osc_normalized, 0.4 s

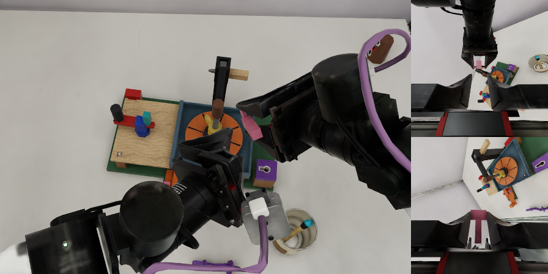R 289 -72 325, 64 39 -66, -55 -36 -75, 41. L 221 -37 358, 67 -73 -15, -56 -37 -74, 41. Camera -12 22 863, 44 -4 -90, -1 -100 4

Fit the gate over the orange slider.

[0.002, 0.001, 0.000, 0.000, 0.000, 0.000, 1.00, -0.001, 0.001, -0.006, 0.006, 0.002, 0.000, 0.11]
